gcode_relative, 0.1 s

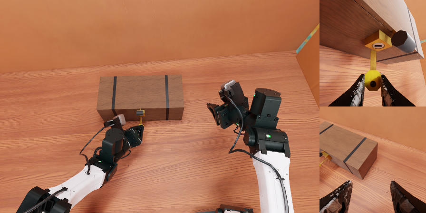R 359 -244 280, 74 36 -57, 44 -90 -1, 50. L 357 30 103, 70 -52 -50, -3 -71 70, 25. Camera 62 -36 909, 43 -3 -90, -9 -100 -1

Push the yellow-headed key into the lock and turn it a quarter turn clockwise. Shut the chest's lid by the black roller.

T1 G91 G1 X0.0 Y0.0 Z0.0 A0.0 B0.0 C0.0 S49.9
T2 G91 G1 X0.0 Y0.0 Z0.0 A0.0 B0.0 C0.0 S0.0
